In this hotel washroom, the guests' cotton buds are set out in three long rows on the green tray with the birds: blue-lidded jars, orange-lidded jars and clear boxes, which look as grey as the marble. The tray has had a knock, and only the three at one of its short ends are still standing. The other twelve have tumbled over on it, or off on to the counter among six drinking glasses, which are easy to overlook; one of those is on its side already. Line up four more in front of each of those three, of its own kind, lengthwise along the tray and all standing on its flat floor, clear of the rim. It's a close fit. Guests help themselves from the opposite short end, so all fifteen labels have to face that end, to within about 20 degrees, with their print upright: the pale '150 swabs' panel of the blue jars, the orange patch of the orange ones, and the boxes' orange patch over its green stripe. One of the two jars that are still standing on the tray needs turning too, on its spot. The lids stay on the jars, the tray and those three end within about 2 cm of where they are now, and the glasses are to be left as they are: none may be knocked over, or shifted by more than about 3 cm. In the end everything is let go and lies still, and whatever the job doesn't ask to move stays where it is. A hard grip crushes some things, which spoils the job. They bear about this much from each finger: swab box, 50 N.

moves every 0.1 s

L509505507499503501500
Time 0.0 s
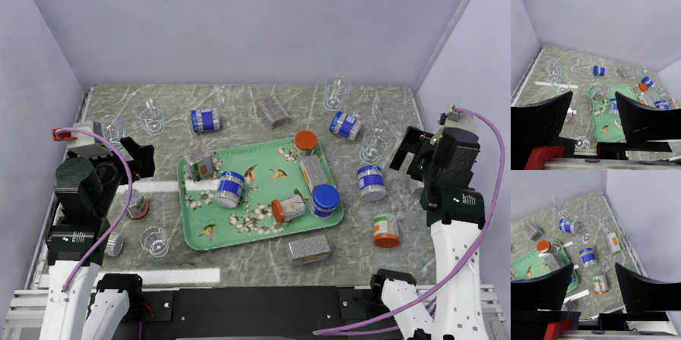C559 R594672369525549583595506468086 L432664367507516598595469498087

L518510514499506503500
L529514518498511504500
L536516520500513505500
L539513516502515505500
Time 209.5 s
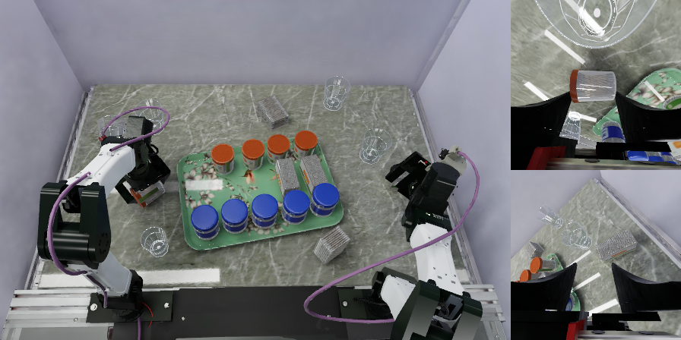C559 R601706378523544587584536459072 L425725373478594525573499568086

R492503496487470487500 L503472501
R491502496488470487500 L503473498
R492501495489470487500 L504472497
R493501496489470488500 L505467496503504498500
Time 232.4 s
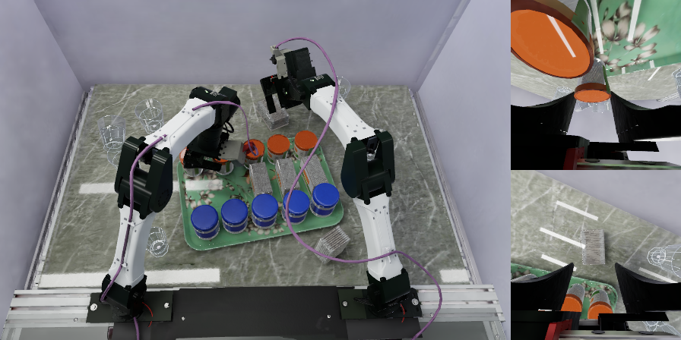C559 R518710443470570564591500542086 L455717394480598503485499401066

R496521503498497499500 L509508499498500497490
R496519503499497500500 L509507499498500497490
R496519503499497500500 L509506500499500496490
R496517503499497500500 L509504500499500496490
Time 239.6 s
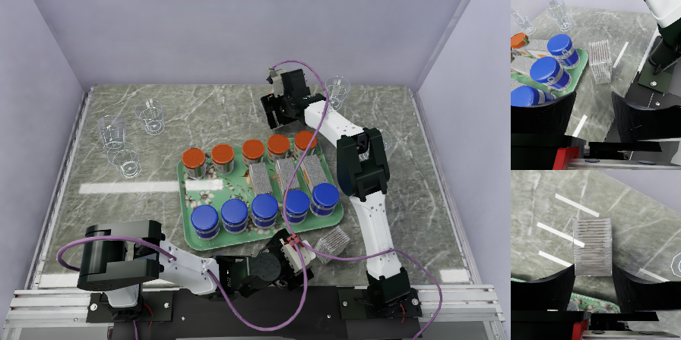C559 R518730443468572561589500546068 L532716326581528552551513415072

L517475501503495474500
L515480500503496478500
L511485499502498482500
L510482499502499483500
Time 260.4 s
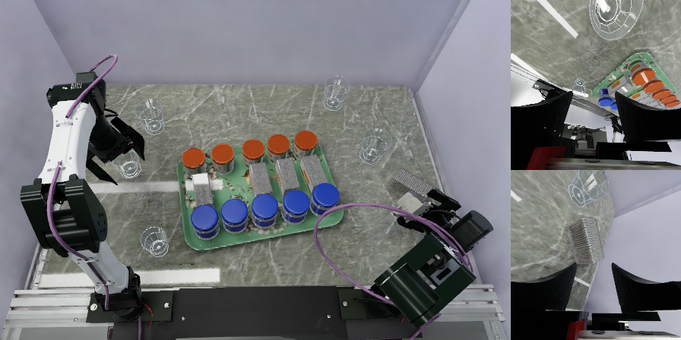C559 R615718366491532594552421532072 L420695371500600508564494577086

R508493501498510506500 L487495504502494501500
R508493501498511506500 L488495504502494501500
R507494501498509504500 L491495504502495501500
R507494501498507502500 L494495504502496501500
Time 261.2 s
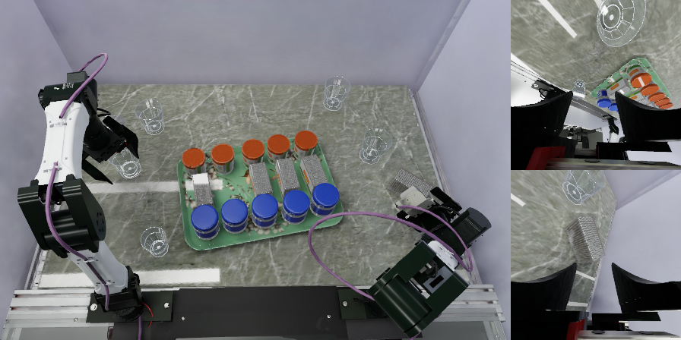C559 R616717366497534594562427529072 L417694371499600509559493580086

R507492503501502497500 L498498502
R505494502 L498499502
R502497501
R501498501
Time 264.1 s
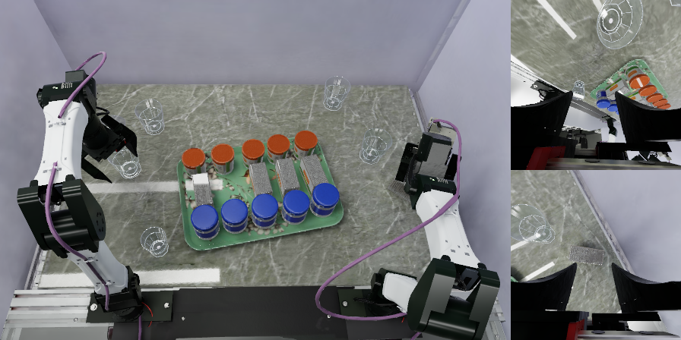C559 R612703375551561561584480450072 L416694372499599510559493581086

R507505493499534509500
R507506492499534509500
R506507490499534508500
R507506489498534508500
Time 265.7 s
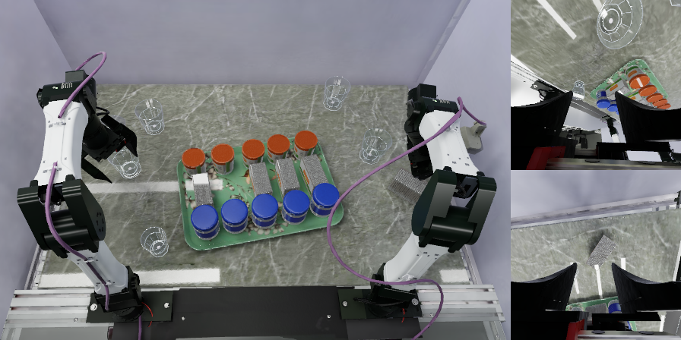C559 R613703382559580502494507400072 L416694372499599510559493581086

R502513479492532507500
R500515479492532508500
R499516479492528508500
R499515478492524508500
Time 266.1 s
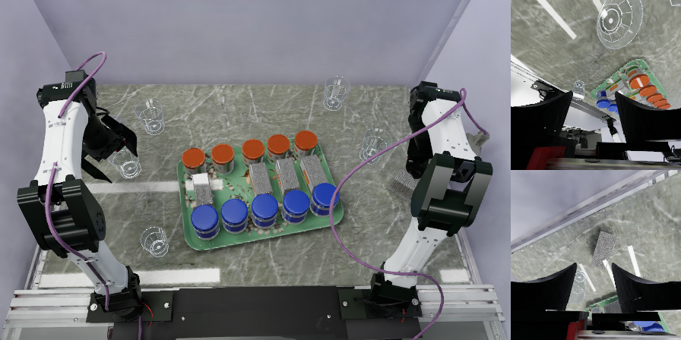C559 R613706383552585487465507406072 L416694372499599510559493581086

R498514478492520508500
R499509479492514506500
R499509481492513504500
R500509483492512503500
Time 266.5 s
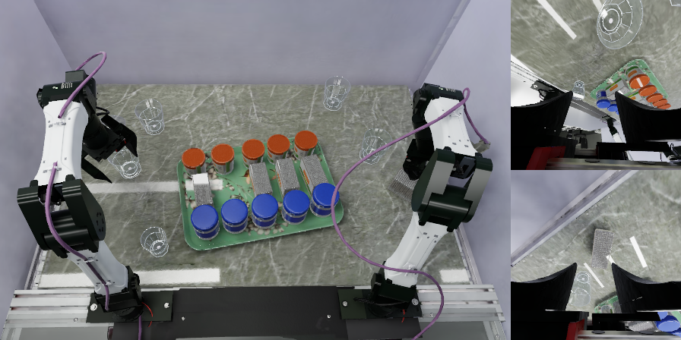C559 R613709383544588481450506414072 L416694372499599510559493581086

R500511484492514502500
R501510484492511502500
R501508481491508501500
R501504480491504501500
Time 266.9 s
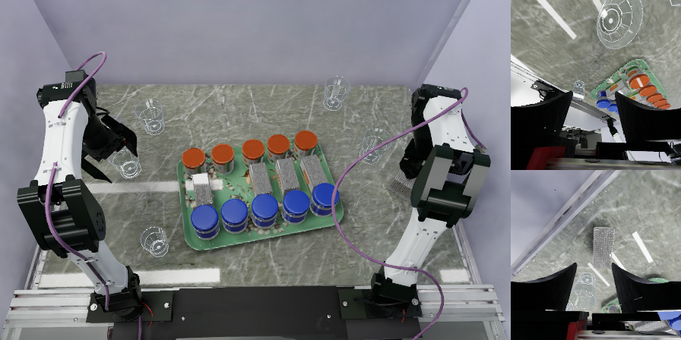C559 R613711384541588478442507419072 L416694372499599510559493581086

R502502480491503501500
R501502480490502501500
R501502479490501502500
R501502481491501501500
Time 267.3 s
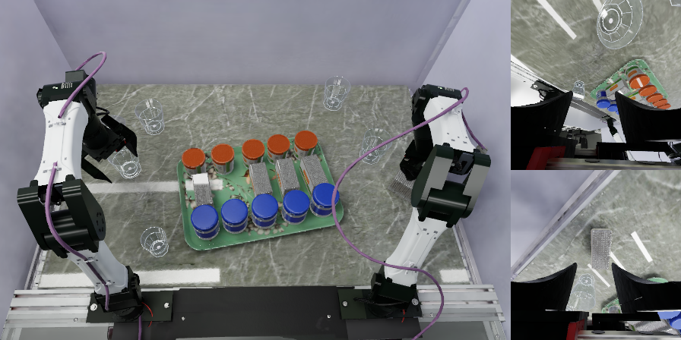C559 R613711383541588476441505420072 L416694372499599510559493581086

R501502485493500501500
R500502490495500501500
R500502493496499500500
R500502496
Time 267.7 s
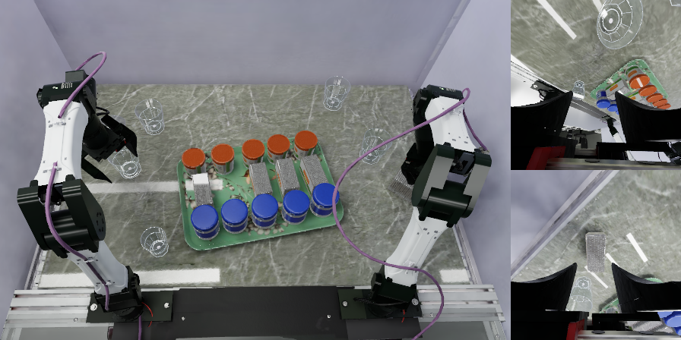C559 R613712379539587471440500420072 L416694372499599510559493581086

R501501498
hold
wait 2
R500510498
R500520496
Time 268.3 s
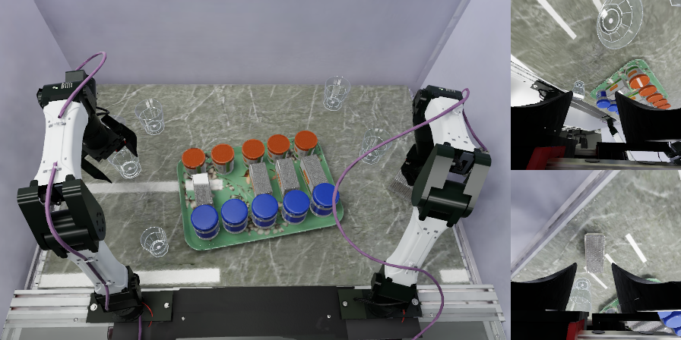C559 R613712379539587470440499420072 L416694372499599510559493581086

R499527497
R500526502502500499500
R502520508504500498500
R502514510504500498500
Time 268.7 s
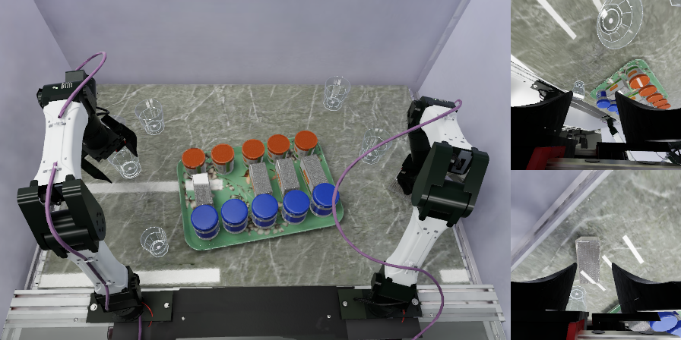C559 R612720376539586466440496420072 L416694372499599510559493581086

R502513509504500498500
R502513507503500499500
R501512505503500499500
R501512506503500499500
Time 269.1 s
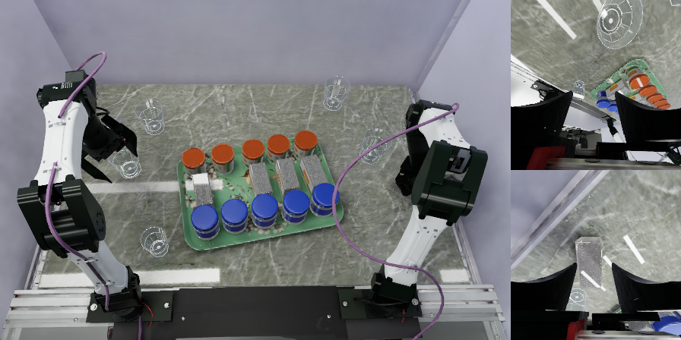C559 R613723376539586467440497420072 L416694372499599510559493581086

R501512507503500499500
R501510507503500499500
R501509506503500499500
R501507505
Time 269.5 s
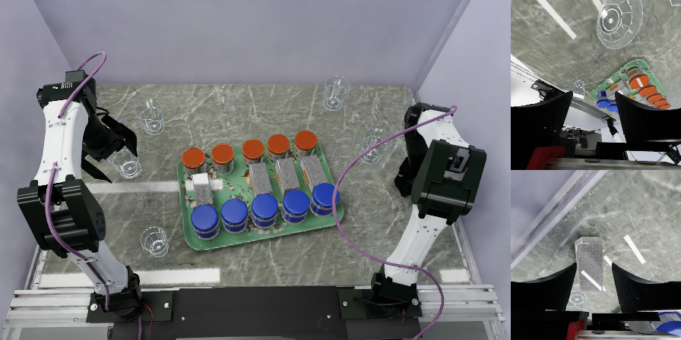C559 R613725377539586467440497420072 L416694372499599510559493581086

R501505505
R501502506
R501502505
R501502505
R501502505
R501502505
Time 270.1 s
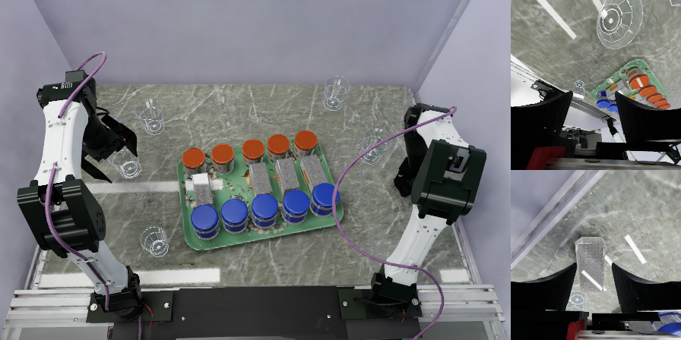C559 R613726377539586468440498420072 L416694372499599510559493581086

R501501504502500499460
R500501503501500499460
R500501501500500500460
R500500500500500500460
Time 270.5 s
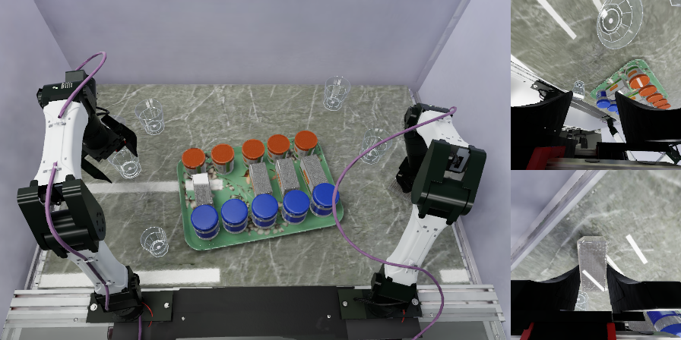C559 R613726378540586469440499420045 L416694372499599510559493581086

R501500500500500500460
R500500501500500500460
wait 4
R501485502501500500490
R501470503503500499490
R493456504502494500490
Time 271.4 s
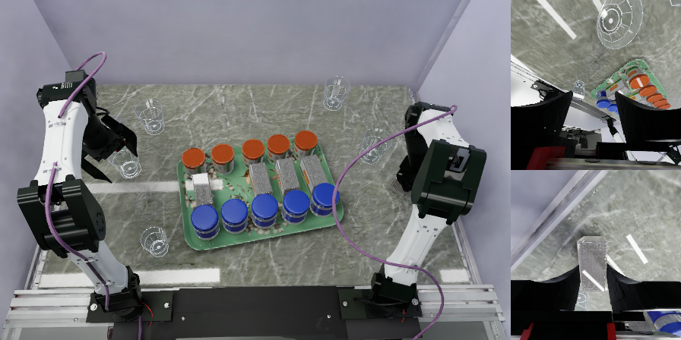C559 R613724379540587470440500420045 L416694372499599510559493581086

R484445503501487500490
R473442499500480500490
R464440497500474500490
R459441496500472501490
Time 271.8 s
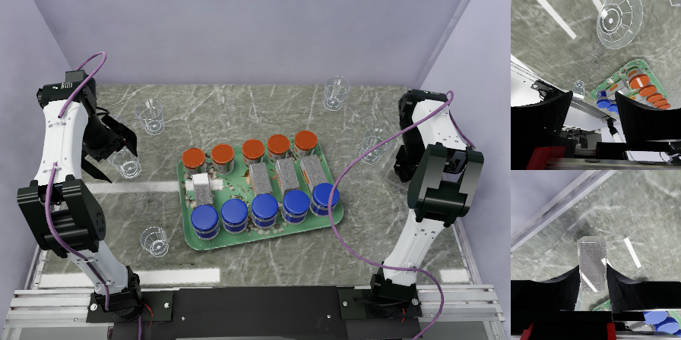C559 R606713381544587477454499411045 L416694372499599510559493581086

R460445495501472501490
R461451495500473501490
R461456493500473500490
R461458494501474500490
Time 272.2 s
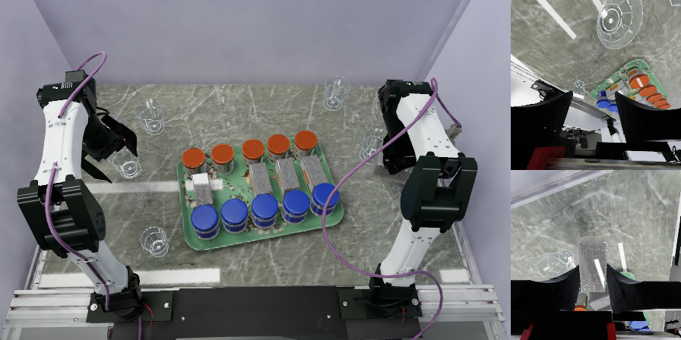C559 R593704382547587488479498402045 L416694372499599510559493581086

R461459495502474500490
R461460495503474500490
R461461496503474500490
R460463495504475501490
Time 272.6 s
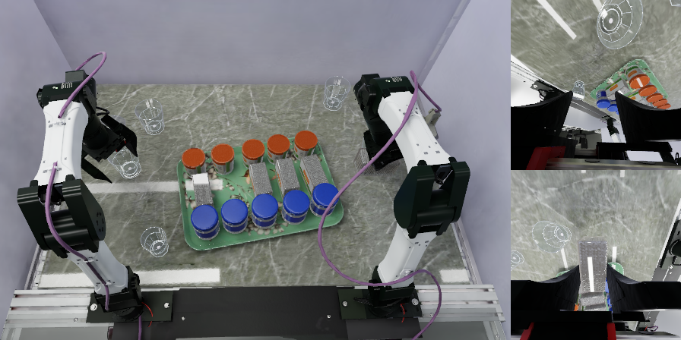C559 R580697382548588500505497400045 L416694372499599510559493581086

R459465496504475501490
R459467496504475501490
R458469497504475502490
R457472497503475502490
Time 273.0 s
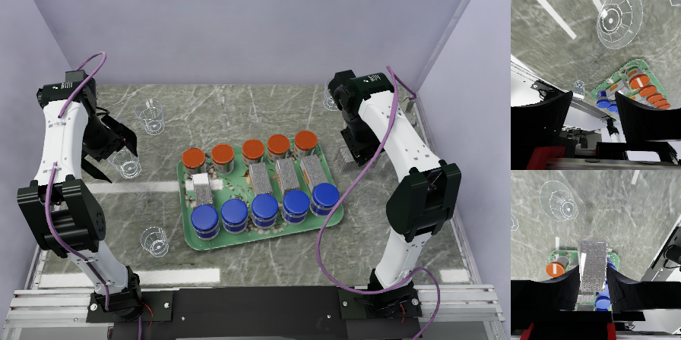C559 R566693382546588512529498404045 L416694372499599510559493581086

R457475496502475502490
R455477495502474502490
R454480495501474502490
R455484497501475502490
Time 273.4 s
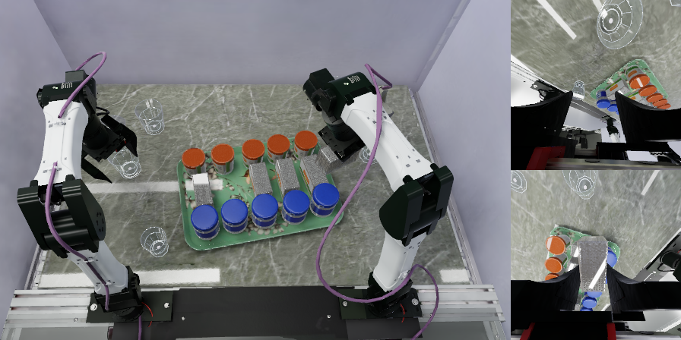C559 R552688382541588524552500414045 L416694372499599510559493581086

R455486499502476503490
R456488499502477504490
R454488499502477505490
R450487500503476505490
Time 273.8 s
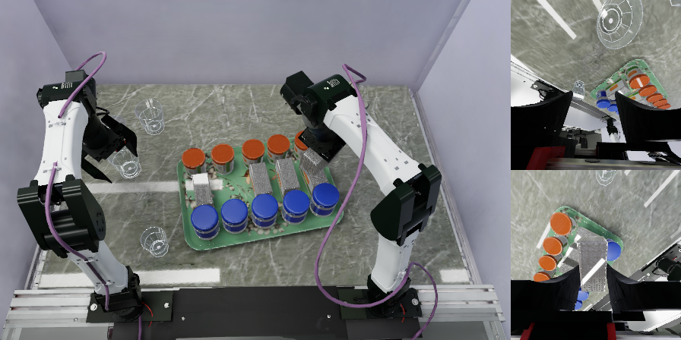C559 R540687380536588532569498428045 L416694372499599510559493581086

R446487500503475506490
R445489499502474506490
R445490498502474506490
R445491498502474506490
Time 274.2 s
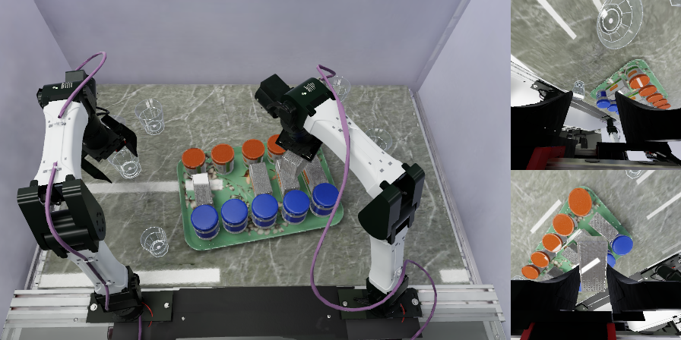C559 R526686380527588539584498446045 L416694372499599510559493581086

R445491498503474506490
R444491498503474506490
R444492498503474506490
R443493497503473507490
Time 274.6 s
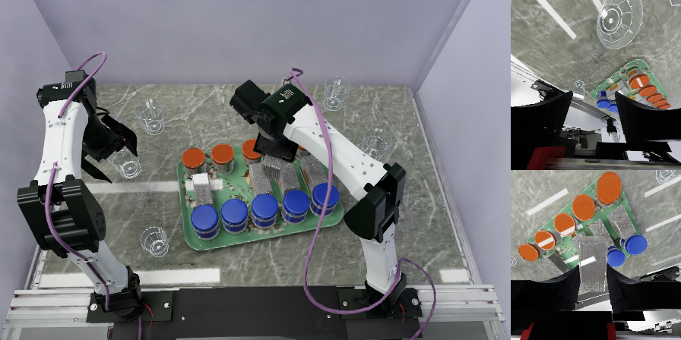C559 R512687378517588544594498467045 L416694372499599510559493581086

R443494497503473507490
R445496496503473507490
R446496498503474507490
R451497498503476507490
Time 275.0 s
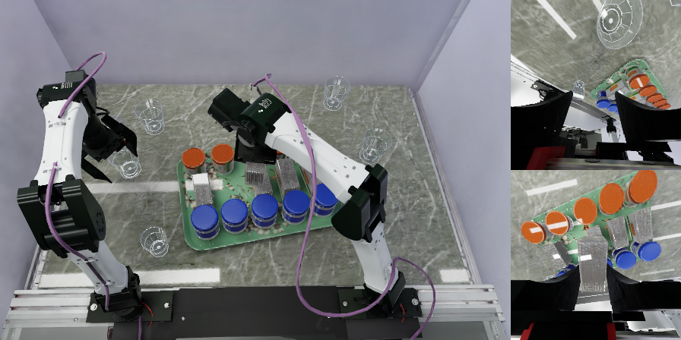C559 R501690377509588547599497487045 L416694372499599510559493581086

R455496499502478507490
R466493499502484507490
R468492500502485508490
R471491499502487508490
